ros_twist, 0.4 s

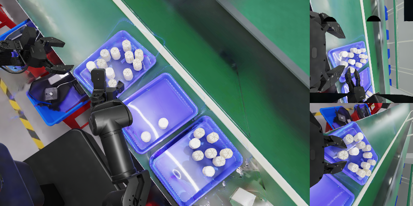R 434 206 53, 37 53 -76, 82 -57 0, 56. L 356 365 155, 73 -13 -67, -18 -98 0, 108. Camera 374 -209 1021, 16 23 -96, 82 -58 0

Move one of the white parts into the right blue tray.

right_twist: {linear: {x: 0.001, y: -0.002, z: -0.001}, angular: {x: 0.00, y: 0.00, z: 0.00}}
right_gripper: {position: 0.000}
left_twist: {linear: {x: 0.000, y: 0.000, z: 0.000}, angular: {x: 0.00, y: 0.00, z: 0.00}}
left_gripper: {position: 0.108}
